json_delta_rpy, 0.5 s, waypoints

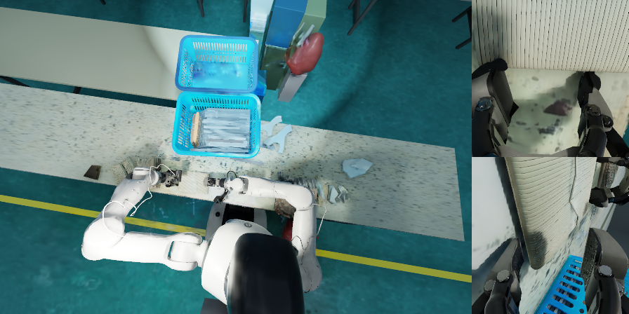R 282 262 40, -8 86 -50, -5 50 87, 60. L 269 469 14, 6 -41 -91, -99 -14 0, 65. Camera 299 81 1013, 17 3 -98, 15 -99 0

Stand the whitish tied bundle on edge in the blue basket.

{"right": {"position": {"x": -1.8, "y": 22.1, "z": -0.6}, "rotation": {"roll": 0.0, "pitch": 0.2, "yaw": 0.0}}, "left": {"position": {"x": -1.0, "y": -2.3, "z": -0.6}, "rotation": {"roll": -0.1, "pitch": 0.1, "yaw": -0.2}, "grip": 0.55}}
